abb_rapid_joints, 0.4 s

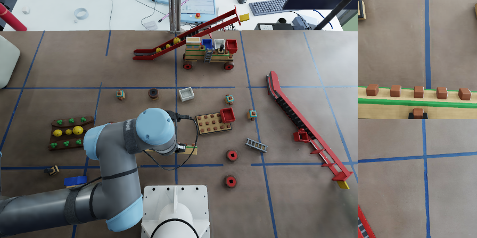R joints 91 -98 97 -89 139 2, 435 -814 213, 0 10 -100, -4 -99 -10, 88. L joints -16 -130 -102 -85 -104 -75, 257 24 91, -5 -5 -100, -10 -99 5, 14. Camera 184 -5 699, 32 -2 -95, -3 -100 1
T_ROB_R: MoveAbsJ [91.0,-97.6,97.1,-88.8,139.2,2.1], vmax, fine, tool0;
T_ROB_R: g_MoveTo 87.6;
T_ROB_L: MoveAbsJ [-16.0,-130.4,-102.5,-84.7,-103.8,-74.5], vmax, fine, tool0;
T_ROB_L: g_MoveTo 13.6;

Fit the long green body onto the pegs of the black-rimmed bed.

T_ROB_L: MoveAbsJ [0.1,-110.4,-109.7,-111.4,-52.3,-72.7], vmax, fine, tool0;
T_ROB_L: g_MoveTo 0.0;
